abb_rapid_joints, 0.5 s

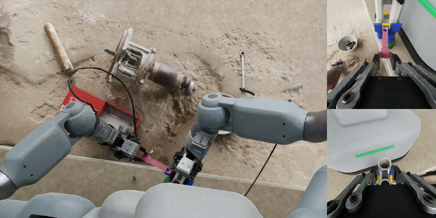R joints 5 62 -84 98 18 15 -62, 119 7 337, -70 25 -67, 32 95 1, 34. L joints 68 -36 2 -104 3 -6 65, 195 121 281, -22 -65 -73, -95 32 0, 24. Camera 100 44 1551, 21 3 -98, 14 -99 0
T_ROB_R: MoveAbsJ [5.1,61.7,-83.8,98.2,17.8,15.0,-62.5], vmax, fine, tool0;
T_ROB_R: g_MoveTo 34.0;
T_ROB_L: MoveAbsJ [68.5,-35.6,1.9,-103.7,3.0,-5.7,65.1], vmax, fine, tool0;
T_ROB_L: g_MoveTo 23.9;

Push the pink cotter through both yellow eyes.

T_ROB_R: g_MoveTo 0.0;
T_ROB_L: MoveAbsJ [68.7,-36.9,2.8,-104.8,4.1,-4.0,64.6], vmax, fine, tool0;
T_ROB_L: g_MoveTo 0.0;
